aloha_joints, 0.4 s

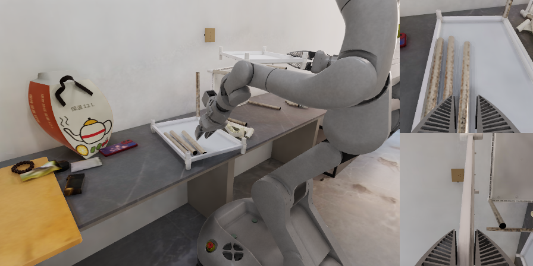R joints -128 -18 35 -114 114 -39 31, 366 -346 389, 94 32 9, 8 3 -100, 29. L joints 105 9 1 -130 2 52 -13, 403 193 105, 65 -17 -74, -25 -97 0, 34. Camera -281 782 503, 70 -59 -39, -65 -76 0
[1.834, 0.155, 0.020, -2.271, 0.042, 0.903, -0.219, 0.28, -2.229, -0.321, 0.608, -1.981, 1.992, -0.675, 0.547, 0.25]

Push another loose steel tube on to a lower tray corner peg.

[1.817, 0.146, 0.033, -2.119, 0.045, 0.768, -0.205, 0.28, -2.229, -0.321, 0.608, -1.981, 1.992, -0.675, 0.547, 0.00]
